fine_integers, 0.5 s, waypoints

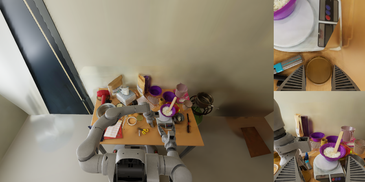R 355 -263 237, 93 0 -37, 0 -100 0, 119. L 470 -175 21, 3 -27 -96, -100 -8 0, 67. Camera -124 -30 1293, 63 2 -78, 2 -100 0
35497,-26265,23673,26022,-38,17554,11869,46983,-17505,2142,21692,-19941,2985,6709

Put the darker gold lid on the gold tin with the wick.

35497,-26265,23673,26022,-38,17554,11868,46825,-17270,1927,21701,-19929,2890,6101
